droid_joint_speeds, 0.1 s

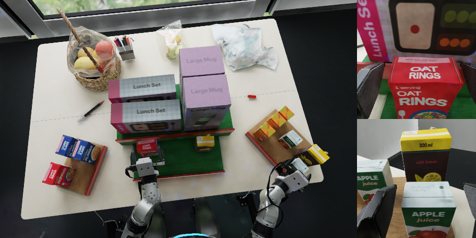R joints 4 -22 -31 -17 33 21 -37, 223 -432 103, 53 -84 -15, -85 -53 0, 71. L joints -17 15 -17 -40 -28 46 45, 338 117 140, 99 8 -15, 8 -100 0, 81. Camera 177 5 926, 31 -1 -95, -9 -100 -1

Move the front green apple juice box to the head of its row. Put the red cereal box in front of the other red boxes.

[-0.11, 0.09, 0.06, 0.66, -0.20, -0.57, 0.26, 0.12, 0.17, 0.01, -0.15, 0.63, 0.27, -0.78, -0.25, 0.00]
